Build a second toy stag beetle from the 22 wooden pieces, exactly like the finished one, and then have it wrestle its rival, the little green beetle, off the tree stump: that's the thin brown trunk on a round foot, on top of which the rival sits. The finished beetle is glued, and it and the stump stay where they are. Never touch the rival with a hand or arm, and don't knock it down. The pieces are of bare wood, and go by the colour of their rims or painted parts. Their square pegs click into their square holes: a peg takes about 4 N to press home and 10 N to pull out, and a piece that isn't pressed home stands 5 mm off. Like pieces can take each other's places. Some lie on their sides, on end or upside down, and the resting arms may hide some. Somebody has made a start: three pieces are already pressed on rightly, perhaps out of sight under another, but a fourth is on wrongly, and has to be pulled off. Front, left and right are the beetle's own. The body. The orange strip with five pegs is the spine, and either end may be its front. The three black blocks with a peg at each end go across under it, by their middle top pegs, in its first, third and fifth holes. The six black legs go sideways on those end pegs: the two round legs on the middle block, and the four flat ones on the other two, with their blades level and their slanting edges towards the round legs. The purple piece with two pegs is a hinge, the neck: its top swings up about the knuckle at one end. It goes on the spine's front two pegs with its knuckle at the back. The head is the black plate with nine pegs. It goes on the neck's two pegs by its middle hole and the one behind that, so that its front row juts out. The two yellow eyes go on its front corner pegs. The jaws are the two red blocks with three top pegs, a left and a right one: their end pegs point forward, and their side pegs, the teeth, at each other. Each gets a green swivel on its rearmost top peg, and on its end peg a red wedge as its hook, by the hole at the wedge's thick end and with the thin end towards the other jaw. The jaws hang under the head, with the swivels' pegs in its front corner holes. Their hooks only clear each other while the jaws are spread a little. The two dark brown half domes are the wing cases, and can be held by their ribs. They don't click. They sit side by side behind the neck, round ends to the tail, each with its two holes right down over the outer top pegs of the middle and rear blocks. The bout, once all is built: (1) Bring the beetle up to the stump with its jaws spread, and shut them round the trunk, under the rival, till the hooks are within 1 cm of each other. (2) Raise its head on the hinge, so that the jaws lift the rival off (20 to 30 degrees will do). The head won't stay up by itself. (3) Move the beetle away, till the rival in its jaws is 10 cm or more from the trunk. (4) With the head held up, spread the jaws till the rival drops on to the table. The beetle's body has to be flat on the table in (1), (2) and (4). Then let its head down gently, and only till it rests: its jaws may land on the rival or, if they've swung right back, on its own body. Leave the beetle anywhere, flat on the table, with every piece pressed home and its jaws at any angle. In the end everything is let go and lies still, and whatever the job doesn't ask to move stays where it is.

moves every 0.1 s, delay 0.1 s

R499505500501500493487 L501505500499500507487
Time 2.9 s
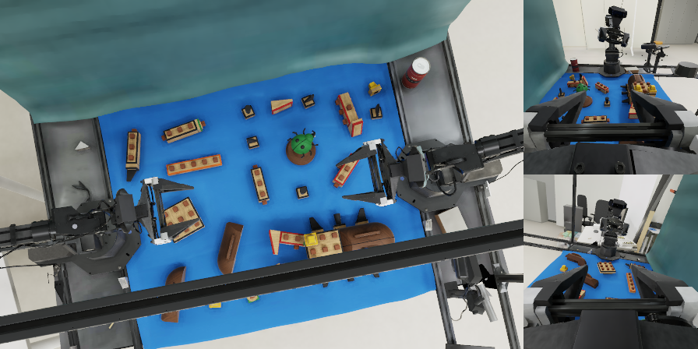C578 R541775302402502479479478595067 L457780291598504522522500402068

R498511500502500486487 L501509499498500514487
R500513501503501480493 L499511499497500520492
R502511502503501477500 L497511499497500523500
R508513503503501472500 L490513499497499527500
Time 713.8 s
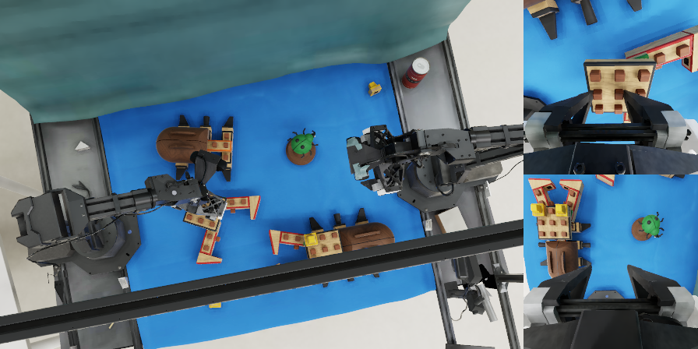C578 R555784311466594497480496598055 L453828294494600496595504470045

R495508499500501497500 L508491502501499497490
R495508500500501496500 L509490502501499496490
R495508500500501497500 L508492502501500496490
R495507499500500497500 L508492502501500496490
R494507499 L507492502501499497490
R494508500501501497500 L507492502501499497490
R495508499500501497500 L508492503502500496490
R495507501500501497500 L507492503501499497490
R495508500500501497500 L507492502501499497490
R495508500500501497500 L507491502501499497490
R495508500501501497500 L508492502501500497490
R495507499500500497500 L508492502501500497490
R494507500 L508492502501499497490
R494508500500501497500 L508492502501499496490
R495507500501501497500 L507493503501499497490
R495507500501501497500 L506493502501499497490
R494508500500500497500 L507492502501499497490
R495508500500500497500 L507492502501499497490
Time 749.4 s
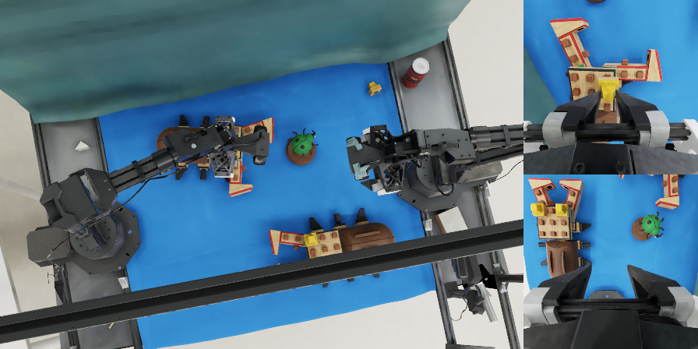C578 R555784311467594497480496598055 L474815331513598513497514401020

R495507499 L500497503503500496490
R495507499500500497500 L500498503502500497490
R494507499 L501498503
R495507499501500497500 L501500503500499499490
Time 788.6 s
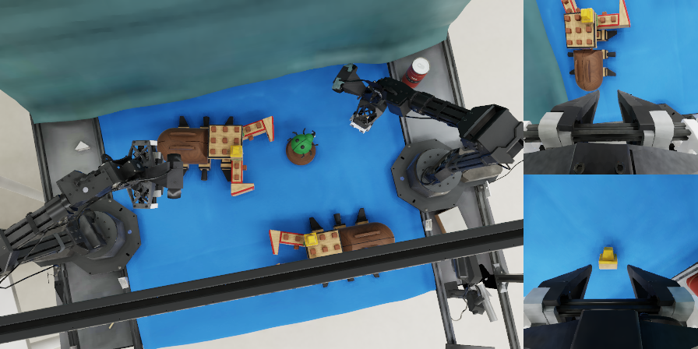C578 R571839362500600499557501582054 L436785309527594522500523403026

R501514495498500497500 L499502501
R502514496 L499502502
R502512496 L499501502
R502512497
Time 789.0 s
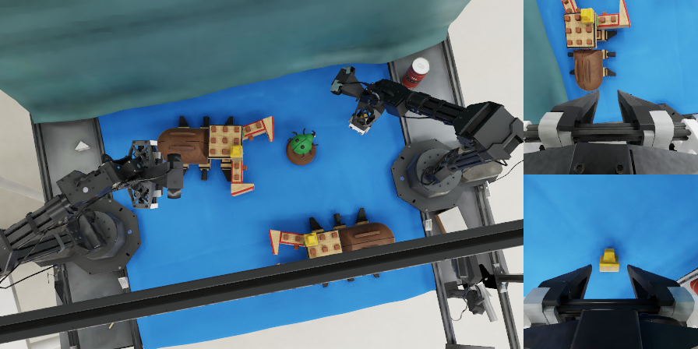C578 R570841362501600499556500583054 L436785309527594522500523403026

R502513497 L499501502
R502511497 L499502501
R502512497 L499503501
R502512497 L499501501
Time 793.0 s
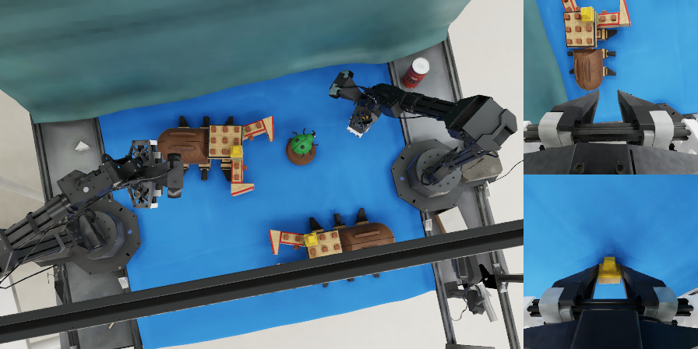C578 R570848362501600499557501582031 L436785309527594522501523403026

R502505498499500499469
R503505497
R503505497
R502504497
R503505497
R502504497
R503505497
R503505497
R502504497
R503505496
R502504497
R502505496
R502504497
R503505497
R503504497
R503504497
R503505497
R502504497
R502505496
R503505496
R502504497
R503505497
R503504496
R503504497
R503505496
R503505497
R503493497
R502481498
R500464499
R497452503
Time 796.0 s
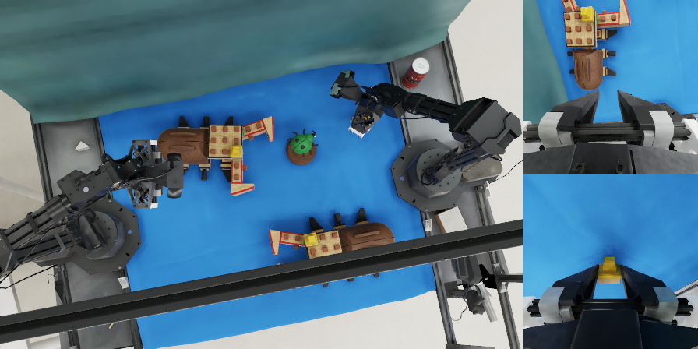C578 R571844361502600497557501582031 L436785309527594522501523403026

R489441502501498502490
R483435501501496504490
R459443492502487510490
R439455482502479515490
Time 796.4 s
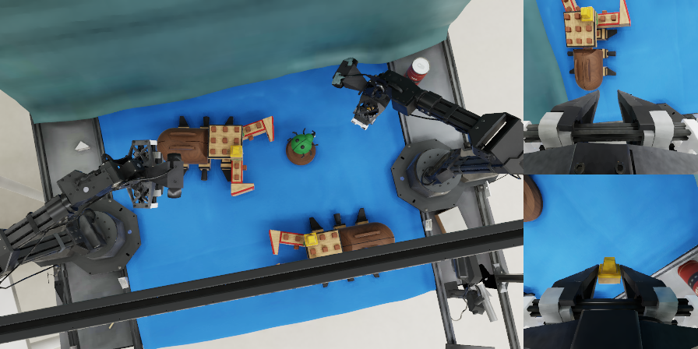C578 R568824360499600498554502584031 L436785309527594522501523403026

R427465471502473518490
R426468465502473520490
R428470459502475520490
R430471454501475520490
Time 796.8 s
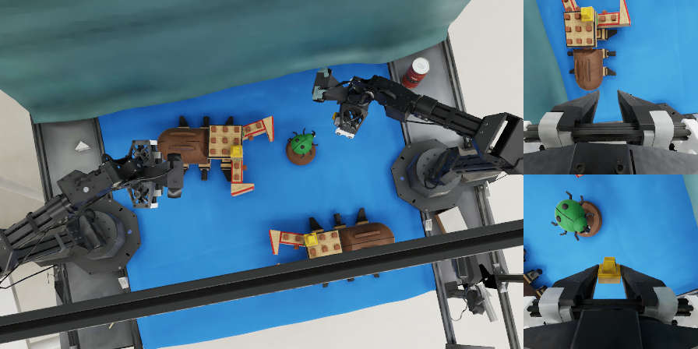C578 R546812350479598497524508597031 L436785309527594522501523403026

R434472449500476520490 L516496503506508500500
R438472445500476519490 L531493505511515500500
R443471440499477519490 L551487502517525499500
R448471435498478519490 L563481499520530497500
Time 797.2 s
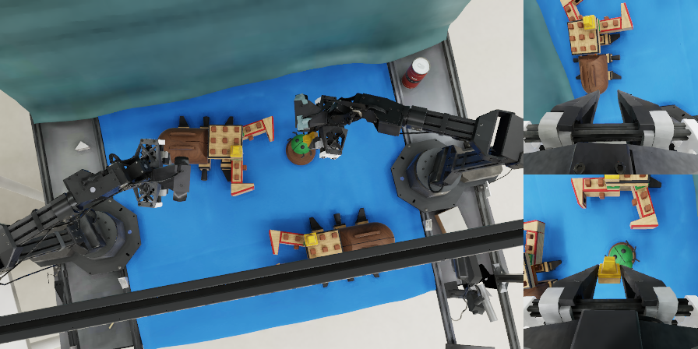C578 R526803332460591488491509599031 L442785311528592527490530405026

R456472438498481518490 L572479491523533496500
R462475441498483516490 L576479484523533495500
R469477449498485514490 L574478474523533494500
R474480454498487512490 L571479468521532493500
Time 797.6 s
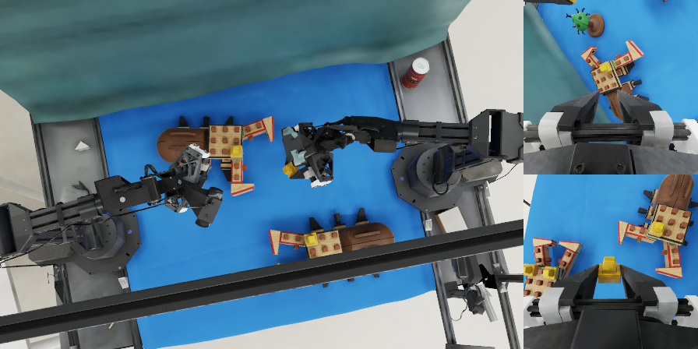C578 R513794311447581475466506594031 L466780308543583535457553427026

R479481460497490510490 L563481465518528493500
R482482464497492509490 L556482466516525493500
R487488477498495506490 L546489475512518494500
R490493488499498503490 L538497484509512495500
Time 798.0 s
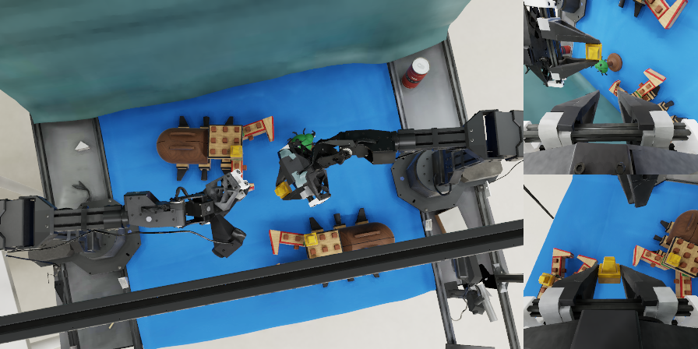C578 R508789298443575467454504589031 L487777298559573534440568458026

R492497497 L529502495505506496500
R494497498 L523507502502503497500
R494498499 L514500503501501497500
R493496500 L507494503500500497500
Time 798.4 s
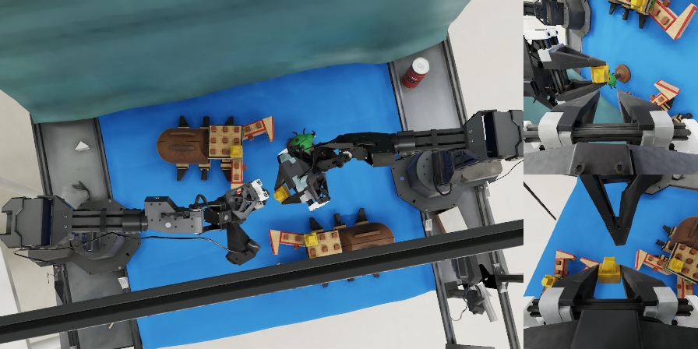C578 R508788296443574466452504588031 L497781296562571533438571467026

R493498499 L503489502500500496500
R493498499 L502488500500500496500
R494497499 L502489500500500497500
R494496498 L500491500
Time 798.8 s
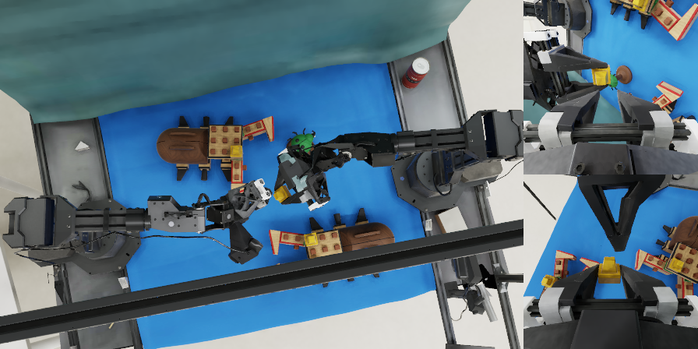C578 R508788296443574466452504588031 L498782296563570533438571467026

R493496499 L501490500
R493496499 L501489500
R494496499 L500491500
R494496499 L501490500
R494496499 L501489500
R494497499 L501490500
R494497499 L501490500
R495497499 L501490500
R495498499 L501490501
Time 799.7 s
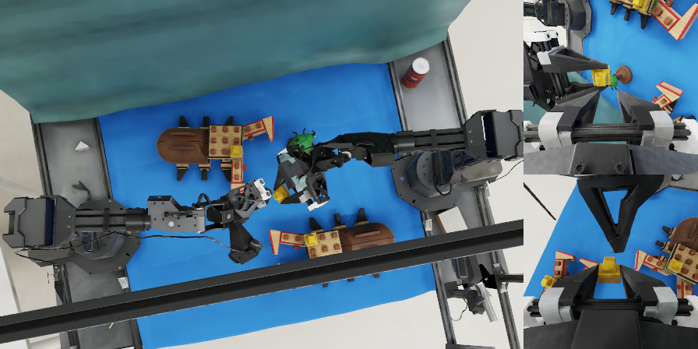C578 R507788296442574466452503588031 L498782296563570533438571467026

R496498499 L501490500
R496497499 L501490500
R495497498 L500491500
R496498498 L500490500
R496498499 L500490500
R496498499 L501491500
R496498499 L501491500
R496498498 L501491500
R496497499 L500491501
R496499499 L501491500
R496497499 L503489499499499496500
R496498499 L506488499498498496500
R496497499 L508486499498498495500
R496497499 L508485497498498494500
R496497498 L508487497498499495500
R496498499 L509486495498500494500
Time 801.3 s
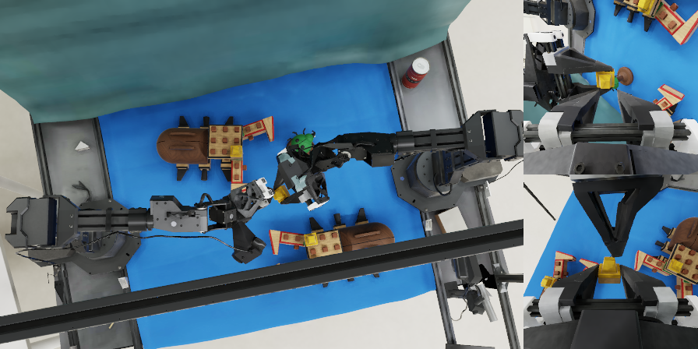C578 R507788296442574466452503588031 L500781296564569533440572464026

R496498499 L508488498498499495500
R496498499 L508491500498499496500
R496498499 L507492500499500497500
R496498499 L506493502500499497500
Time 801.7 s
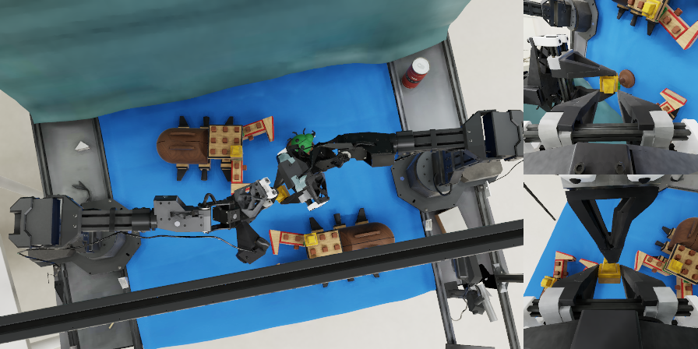C578 R507788296442574466452503588031 L502781296565569533442572463026

R496497499 L507494503500499497500
R496498498 L505493503500499497500
R496498499 L506494503499499497500
R497499498 L506494503500500497500
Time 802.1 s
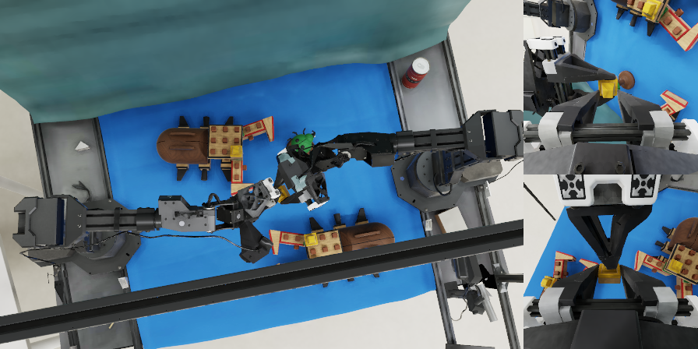C578 R507788296442574466452503588031 L504783297565569533441572463026

R496497498 L506491502500500496500
R496498499 L505492502499499496500
R496498498 L504492502500499497500
R496498499 L504492501500500497500
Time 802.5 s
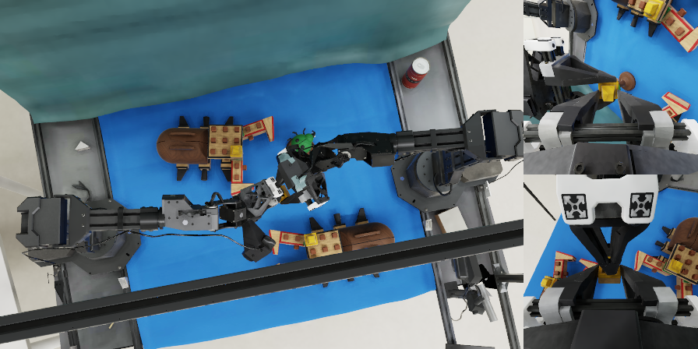C578 R507788296442574466452503588031 L505784297565569533442572463026

R496499499 L504492503500499497500
R496498499 L504491502500499496500
R496498499 L504491501499499497500
R496498499 L500500500500500500500
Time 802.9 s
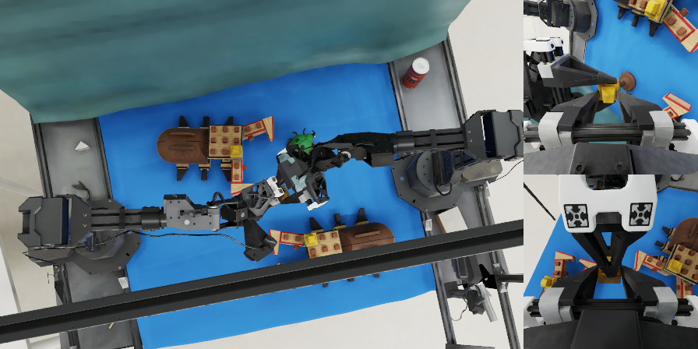C578 R507788296442574466452503588031 L506785298565569533442573463026

R496498498 L500500500
R496496498 L499496499
R496496498 L499497499
R496497499 L499495499
R496496499 L499496499
R496497499 L499495499500500498474
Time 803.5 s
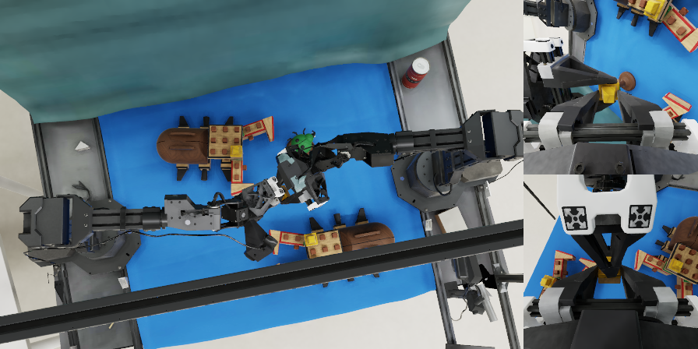C578 R507789296443575466452503588031 L506785298565569533442572463026

R496496499 L499496499500500499474
R496496499 L500495499500500498481
R497497498 L500496498500500499481
R496496498 L500496498500500499481
R496496499 L499496500
R496495498 L500494498
R496495498 L500497498
R496496498 L500494499
R496496499 L499495499
R497497498 L500495499
R496496498 L500497498
R497496498 L500496499
R496496499 L500495500
R497496499 L500495499
R496495499 L500496499
R497496498 L500495499
R497496499 L499496500
R496495498 L500496499
R496495498 L499496499
R496495499 L500495499
R497496499 L500495499
R497496499 L500495499
R496494499 L500495499
R496497499 L500494499
R497496499 L500496499
R496495498 L500494499
R496495499 L500494498
R497495499 L500495499
R497496499 L499496499
R498500499499500500490 L499495499
R500503499500500499490 L499496499
R500502498 L499496498
R500501498 L499495499
R500500498500500500525 L499495499
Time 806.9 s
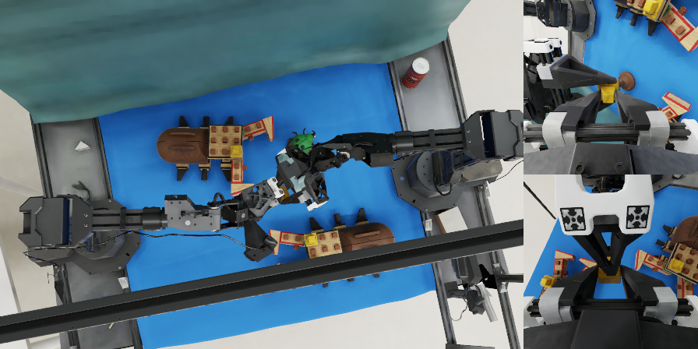C578 R507789296443575466452504588031 L506786297564569533441572464020

R500501499500500500525 L500495498
R500502499500500499522 L499495499
R501501499500500499505 L499494499
R500502498 L500495498
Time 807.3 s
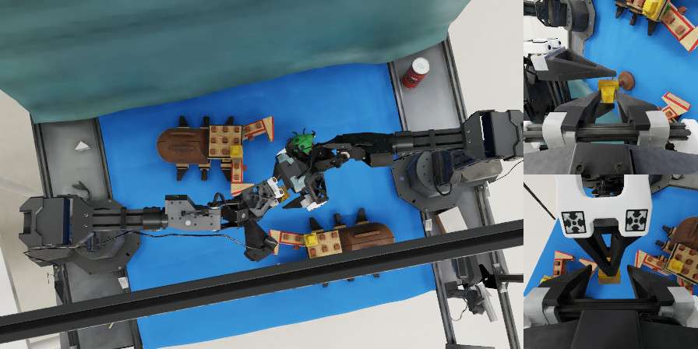C578 R507789296443575466452503588054 L506786297564569533441572464020

R501502498 L499494498
R500502499 L499495498
R500502499 L499494498
R501503499 L500494498
L499494498
R500501498 L499494499
R501502499 L500494499
R500502499 L500494498
L499495498
R500502498 L500493498
R506494502 L499494499
R511485504 L499493499
R520474509501499500500 L499494499
R526469514 L499494498
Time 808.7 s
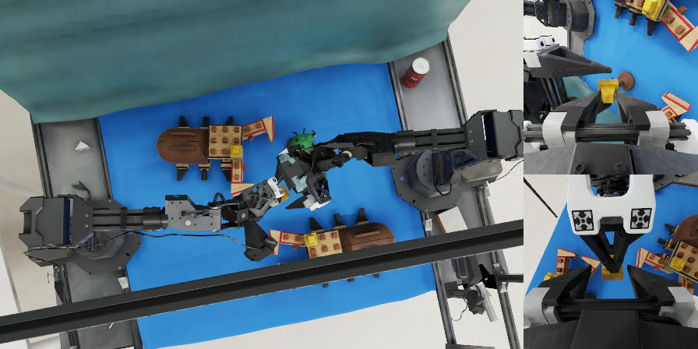C578 R509787296444576465451504587055 L506786298564569533441572464020

R541481517508496497500 L499494498
R553496516515493492500 L499493498
R561510519520491488500 L497494511496495500490
R564518521522491486500 L493496526494489502490
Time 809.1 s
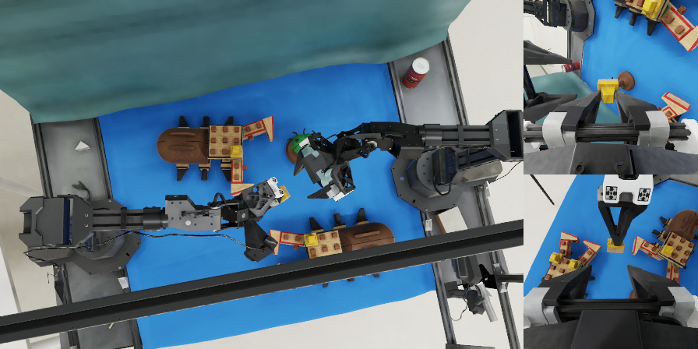C578 R523780302448581471447496585055 L505787298563570533441571463020

R560518522520493486500 L488499543490481504490
R554516522519495487500 L485501552488476505490
R546515522516497488500 L478508558485472506490
R540514520514497489500 L474512559483471507490
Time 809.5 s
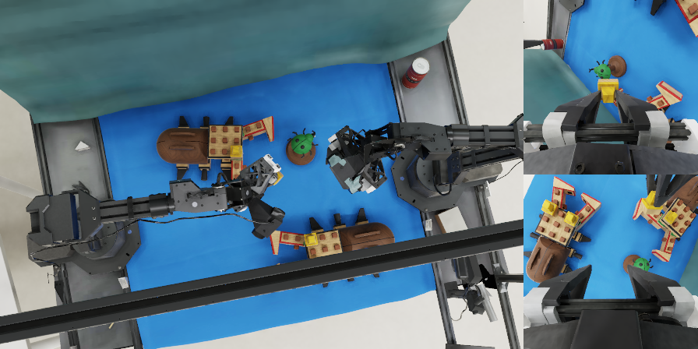C578 R542783310461591488440484578055 L501791312549579537446561443020

R532513518512498491500 L469514560481469506490
R528512515510499492500 L465512559481468506490
R517510509507499494500 L463512553480468505490
R509510505504500495500 L462511548480469504490
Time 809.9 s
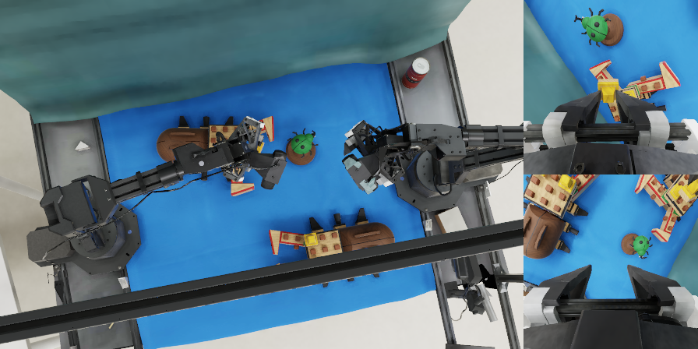C578 R552785316467594499438479575055 L489799332526591532468539414020

R504509503502500496500 L465510540481473503490
R503509501501500496500 L466510535482475502490
R503508502501500497500 L481514521489485500490
R503509502501500496500 L492520509495492498490
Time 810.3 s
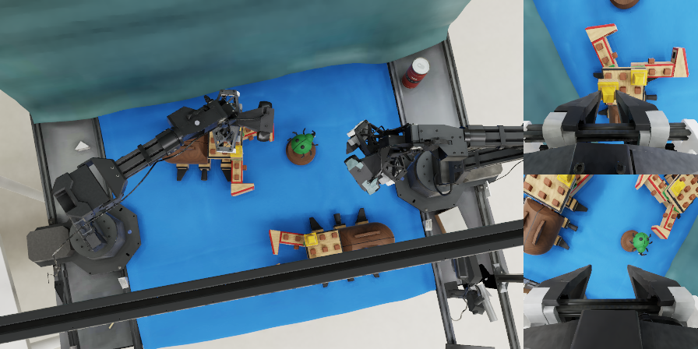C578 R553785316468595501437478575055 L476807347512598516496517402020

R502508501501500497500 L502520500499498497490
R502508501501500497500 L503520495
R503509502501500496500 L503508497
R503509502501500496500 L502500496
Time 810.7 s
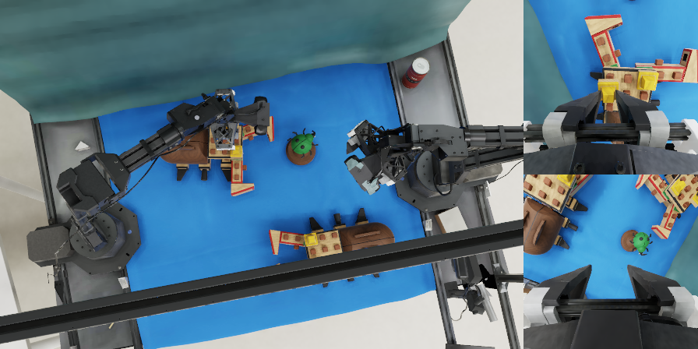C578 R554785316468595501437478575055 L474816348512598514501514401020

R503508502501500496500 L502494497
R502508502501500497500 L502493497
R502508501501500497500 L502493497
R502507502501500497500 L502493496
R502508501501500496500 L502493497
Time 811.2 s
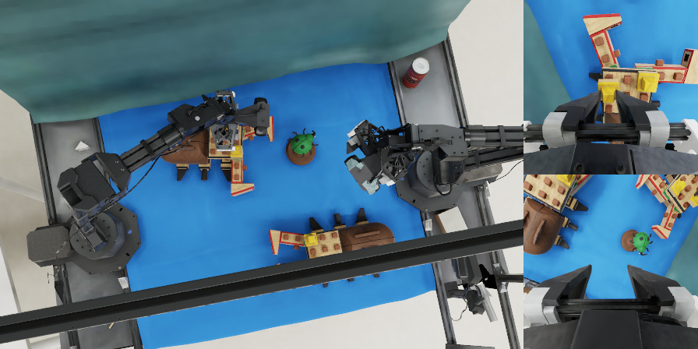C578 R554785316468595501437478575055 L474817348512598514501514401020

R503509502501500496500 L502493499
R503508502501500496500 L500493500
R502509501501500496500 L501493499
R502508501501500497500 L502491500
R502508501501500497500 L501492500
R502507501 L501492500
R502508501501500497500 L501493499
R502508501501500497500 L501492500
R502508501501500497500 L501492500
R502507501501500497500 L501493499
R502508501501500497500 L501492499
R502507502501500497500 L501492500
R502509501501500496500 L500492501
R502508501501500497500 L501493500
R502508501501500497500 L501493499
R502508501501500496500 L501493499
R502509501501500496500 L501493500
R502508501501500496500 L501492500
R502508501501500497500 L502490499502502496490
R502508501501500497500 L504488499503503494490
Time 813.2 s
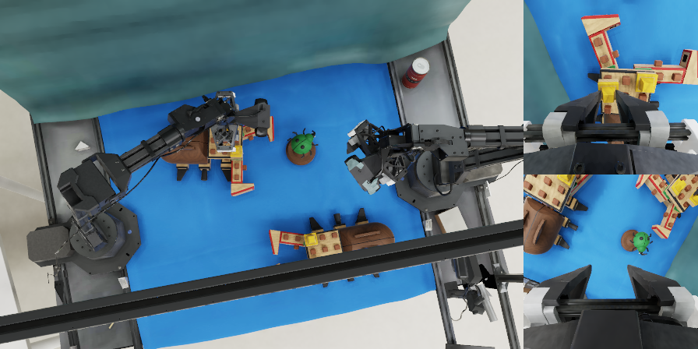C578 R554785316468595501437478575055 L475817348512598513501513401020

R502508501501500496500 L503490500503503495490
R502508501501500497500 L502494501502502497490
R502508501501500497500 L501498501
R502507501501500497500 L500497500
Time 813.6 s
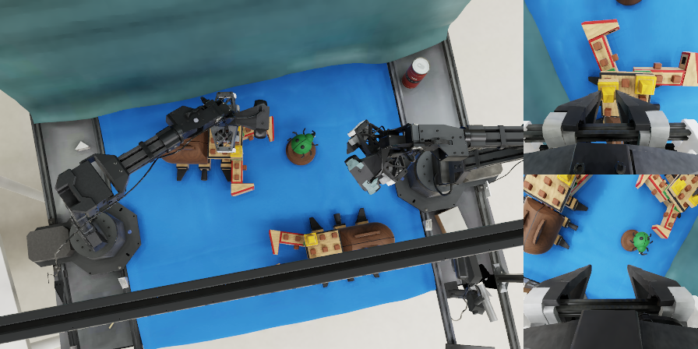C578 R554785316468595501437478575055 L476817347516598514499515401020

R502509501501500496500 L500498501
R501508501501500497500 L502498500
R502508501501500497500 L501499501
R502509501501500496500 L501500500
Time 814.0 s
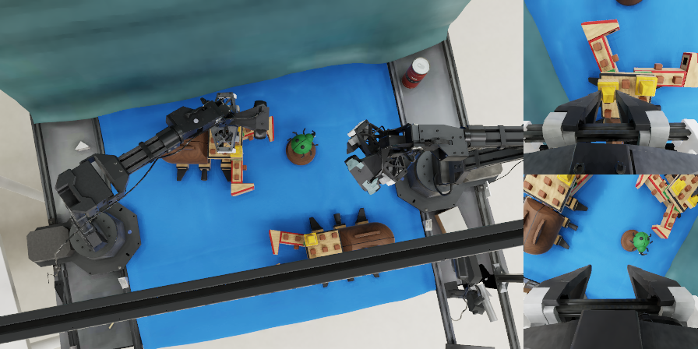C578 R554785316468595501437478575055 L476818347517597515499515401020

R502508501501500497500 L500501501
R502508501501500496500 L500502501
R502508502501500496500 L500503502
R502508501501500496500 L500503501
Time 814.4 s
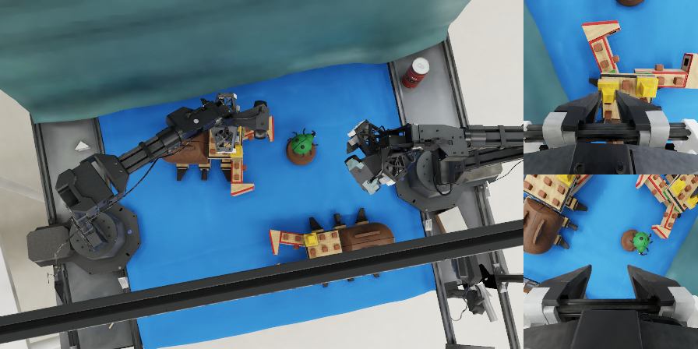C578 R554785316468595501437478575055 L476818348517597515499516401020

R501508501501500497500 L500503501
R501508501500500497500 L501503501
R502508501501500497500 L501504501
R502507501501500497500 L500500500
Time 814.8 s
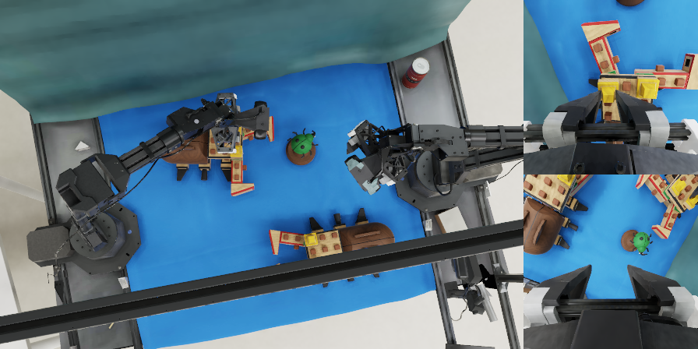C578 R554785316468595501437478575055 L476819348517597515499516401020

R502508502501500496500 L500500500
R502507501501500497500 L501498499
R501509501501500496500 L501498500
R501508501501500497500 L501500500498500501490
R502508501501500497500 L500500501497499502490
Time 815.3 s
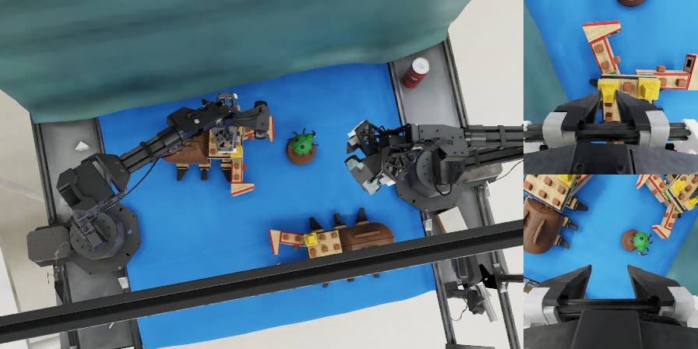C578 R554785316468595501437478575055 L476819348517597516499516401020

R501508501501500497500 L500499501
R501508501501500497500 L502498502
R502508501501500497500 L502499502
R502509501500500496500 L502498503
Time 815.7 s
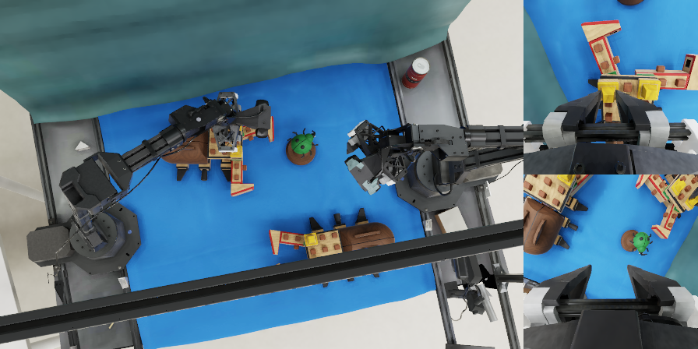C578 R554785316468595501437478575055 L476820348516598514499514401020

R502508501501500497500 L503497502
R502509502501500496500 L502498503500500499490
R502508502501500496500 L503497504
R502508502501500496500 L503496504
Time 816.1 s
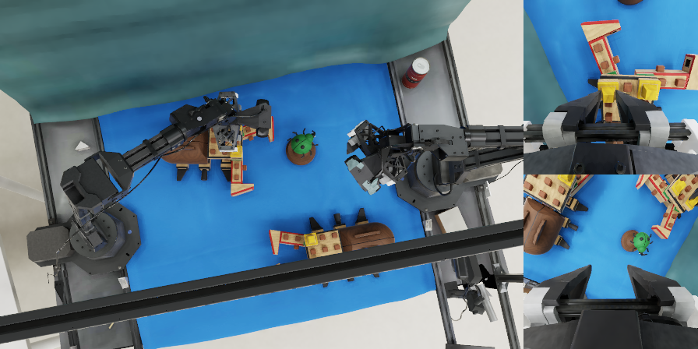C578 R554785316468595501437478575055 L476820348515598513499513401020

R502508502501501496500 L503496503
R501508501501500497500 L504495505
R501508502501500497500 L504496504499500500490
R501508501501500497500 L503497504497500502490
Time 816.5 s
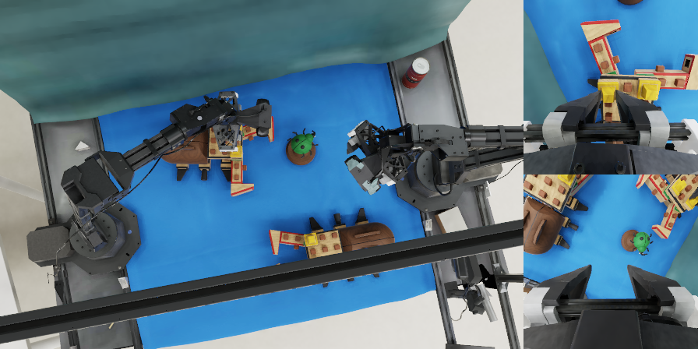C578 R554785316468595501437478575055 L477820348514598512499512401020

R502508501501500497500 L503496505496500503490
R502509501501500496500 L504497503495500504490
R502508501501500496500 L504497503495500504490
R502508501501500497500 L503496504496500504490
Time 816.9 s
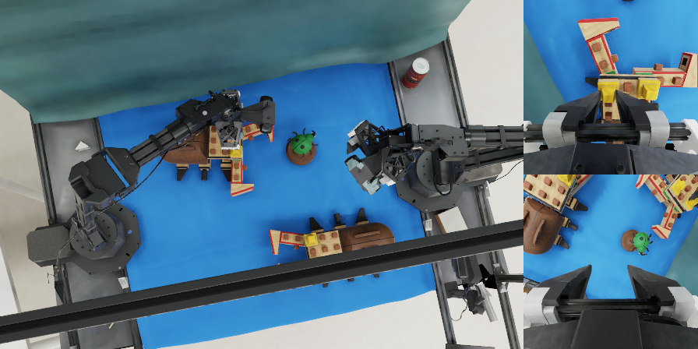C578 R554785316468595501437478575055 L477820349509599506499506400020

R502507501501500497500 L503497504495500504490
R502508501501500496500 L503496504495500504490
R502508501501500497500 L503496504497500502490
R502508502501500496500 L503496503
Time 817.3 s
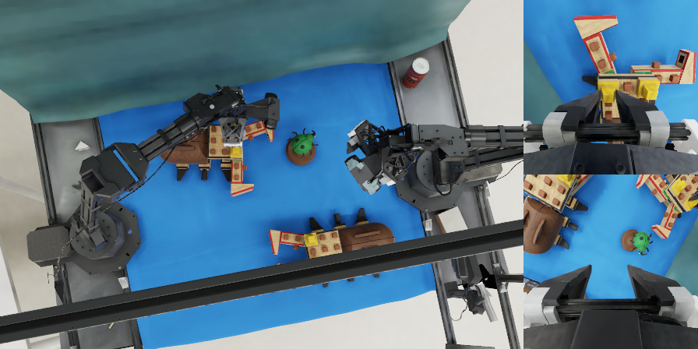C578 R554785316468595501437478575055 L477820349502600500499500400020

R502508501501500497500 L503495503
R501508501501500497500 L502495503
R501508501501500497500 L500500500500500500490
R502508501501500497500
R502508501500500497500
R501508501501500497500
R502508501501501496500
R502508501501500496500
R502508502501500496500
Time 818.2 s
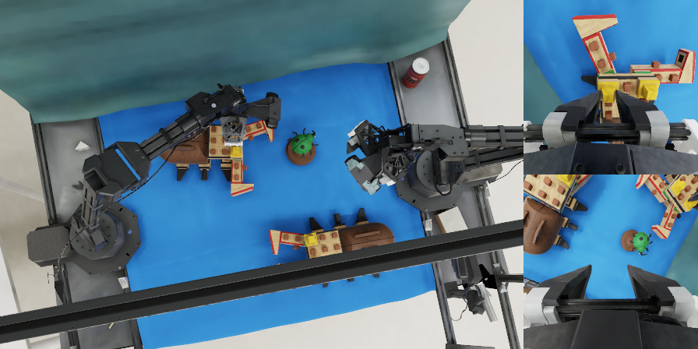C578 R554785316468595501437478574055 L477820349501600499499499400020

R502508502501500497500
R502509501501500496500
R502507502501501497500
R502508501501500497500
R501508502501500497500
R502508501501500496500
R501508501501500497500
R502509502501500496500
R502508501500500496500
R502508501501500496500
R502508501501501497500
R501508502501501497500
R501508501501500497500
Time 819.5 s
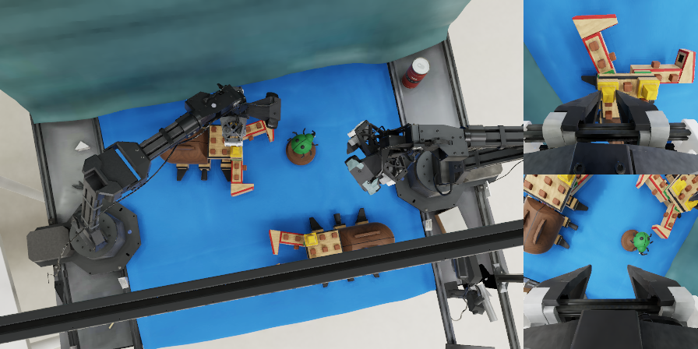C578 R554785316468595501437478574055 L477820349501600499499499400020

R502508502501500497500
R502508502501500496500
R502507501501500497500
R502508502501500496500
R502509502501500496500
R502508502501501496500
R503509502501501496500
R501508502501500497500
R501507502500501497500
R501508501501500497500 L498503499
R502508501501500496500 L499504498501500500490
R502508502501500496500 L498506499
R501508502501500497500 L498507497
R501507502 L498508498500500501490
